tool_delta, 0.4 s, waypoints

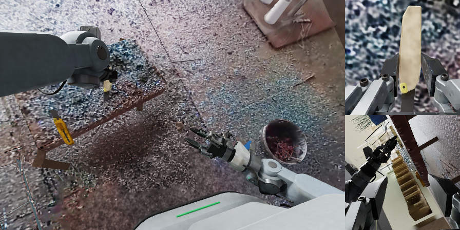R 156 591 139, -90 8 43, -13 89 -43, 53. L -143 601 331, -4 94 34, 100 1 10, 26. Camera 864, 15 93 33, 99 -16 0

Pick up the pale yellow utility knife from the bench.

R509506513504493485501 L498512463499501506474
